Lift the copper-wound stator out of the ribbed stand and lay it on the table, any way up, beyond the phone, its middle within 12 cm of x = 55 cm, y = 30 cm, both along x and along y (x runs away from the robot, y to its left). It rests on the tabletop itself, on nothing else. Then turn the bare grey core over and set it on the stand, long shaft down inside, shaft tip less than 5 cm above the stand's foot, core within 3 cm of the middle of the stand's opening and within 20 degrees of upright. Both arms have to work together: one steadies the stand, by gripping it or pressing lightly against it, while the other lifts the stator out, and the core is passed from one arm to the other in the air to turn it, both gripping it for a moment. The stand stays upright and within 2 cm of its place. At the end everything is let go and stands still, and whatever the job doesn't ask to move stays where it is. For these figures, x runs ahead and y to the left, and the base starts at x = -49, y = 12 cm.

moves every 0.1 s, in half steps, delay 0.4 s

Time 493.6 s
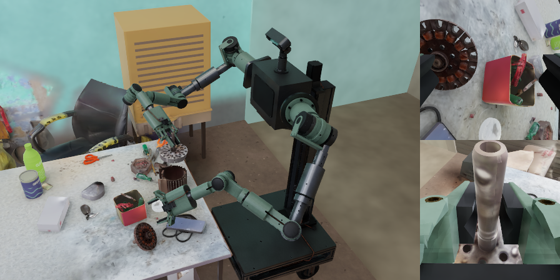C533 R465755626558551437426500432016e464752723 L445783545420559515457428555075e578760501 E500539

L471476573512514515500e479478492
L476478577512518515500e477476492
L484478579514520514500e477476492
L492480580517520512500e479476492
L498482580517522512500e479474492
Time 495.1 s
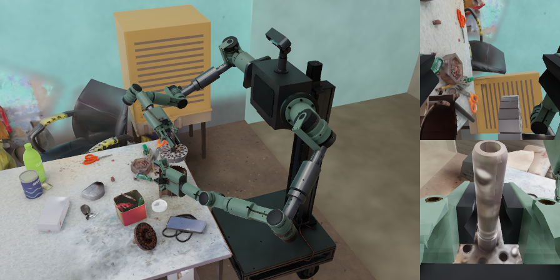C533 R466755626558551437427500432016e464752723 L443770600433515573505403524075e563743495 E500539

L554502509511520493500e491480495
L549500505511518493500e491482497
L544500501508516495500e492486497
L539500499508514496500e494488498
L531500496506512496500e494492500
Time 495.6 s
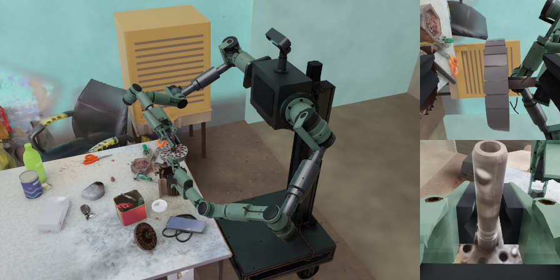C533 R466755626558551437427500432016e464752723 L457770607451506587506401510075e560737494 E500539

L520500497504508495500e496494499
L511498498e498496499
L504500499e500498500
hold
hold
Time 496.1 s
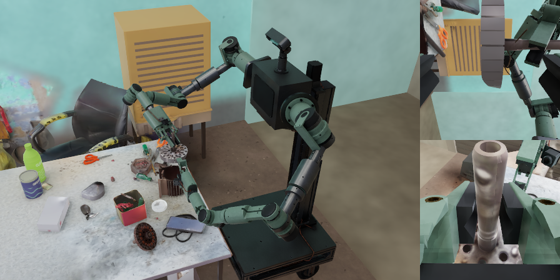C533 R466755626558551437427500432016e464752723 L469770607465501594501400501075e558734493 E500539

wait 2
L489498526501502503500e482508515
L470494576503502503500e457524542
L470492587e456526546
L488498545e478512524
L497498509
hold
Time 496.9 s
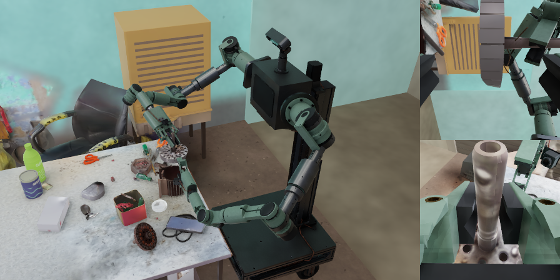C533 R466755626558551437427500432016e464752723 L469770608465500594501400500075e557734494 E500539

hold
hold
L500500500502500501460
L500500500502500501460
L500500500500500500460
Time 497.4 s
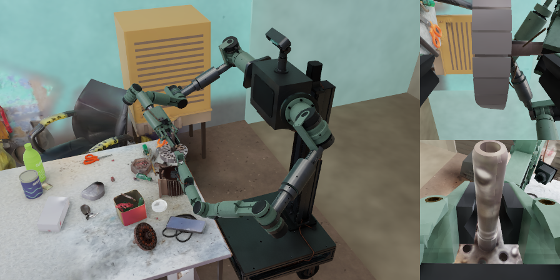C533 R465755626558551437426500432016e464752723 L465770620467499594501400499075e551737500 E500539

L502500501500500500460
L500500500500500500474
L500500500500500500477
L500500500500500500477
L500500500500500500477
